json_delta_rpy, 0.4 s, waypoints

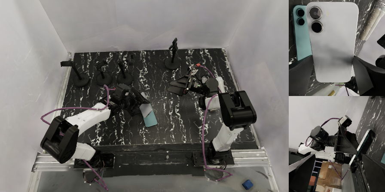R 324 -105 211, 35 93 9, 24 0 -97, 90. L 261 44 115, 46 -57 -68, 36 -58 73, 71. Camera -176 27 962, 51 1 -86, -2 -100 -2

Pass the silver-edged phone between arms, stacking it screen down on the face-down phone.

{"right": {"position": {"x": 0.5, "y": -1.8, "z": 0.9}, "rotation": {"roll": -0.3, "pitch": 0.1, "yaw": -0.6}}, "left": {"position": {"x": -13.7, "y": -2.5, "z": -31.3}, "rotation": {"roll": 23.9, "pitch": 3.6, "yaw": -0.3}, "grip": 0.32}}
